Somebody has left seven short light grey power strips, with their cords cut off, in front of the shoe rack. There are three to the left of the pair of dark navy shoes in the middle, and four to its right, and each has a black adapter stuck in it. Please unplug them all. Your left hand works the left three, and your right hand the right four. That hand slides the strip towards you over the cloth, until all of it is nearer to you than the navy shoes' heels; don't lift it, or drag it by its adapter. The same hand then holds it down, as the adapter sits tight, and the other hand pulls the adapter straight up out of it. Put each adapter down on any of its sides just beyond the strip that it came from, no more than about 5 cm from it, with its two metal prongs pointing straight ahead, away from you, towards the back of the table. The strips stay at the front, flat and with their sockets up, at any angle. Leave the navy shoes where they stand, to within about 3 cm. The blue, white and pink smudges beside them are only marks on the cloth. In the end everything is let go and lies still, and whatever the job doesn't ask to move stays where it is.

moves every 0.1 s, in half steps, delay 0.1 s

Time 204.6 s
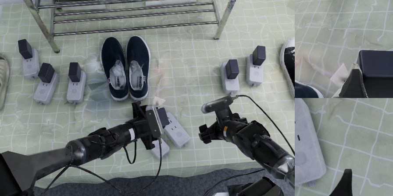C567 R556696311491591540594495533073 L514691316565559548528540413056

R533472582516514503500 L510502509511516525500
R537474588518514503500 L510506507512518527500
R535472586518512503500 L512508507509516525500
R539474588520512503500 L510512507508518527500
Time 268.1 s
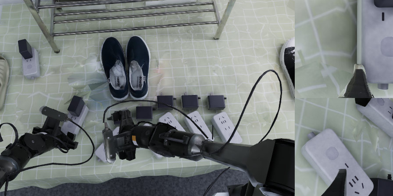C567 R476690303438573530486453587083 L436710308515590541594500465050

R492482496484524533500 L536500436500516498500
R490482493482528537500 L534500434500516498500
R490482493478530541500 L530500440498516500500
R490482497477530543500 L523500447498514500500
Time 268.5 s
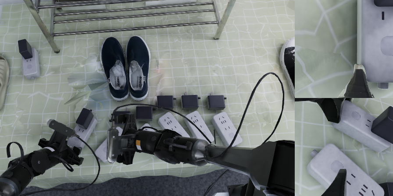C567 R475691301431565532507462592083 L443710296520589540590500456050

R488484501477530545500 L512500467498510500500
R486486501477528545500 L505500480
R480494505477528543500 L503500488
R475504509476528541500 L503500490
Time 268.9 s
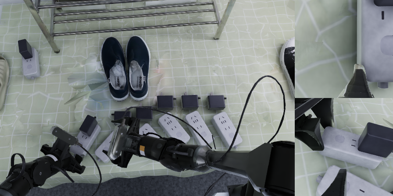C567 R474690300423553536528478593083 L445710292521590539588500452050

R461518520478524537500 L501500490
R450526529482522533500 L500500492
R460518526489514523500 L500500494
R460508526495510518500
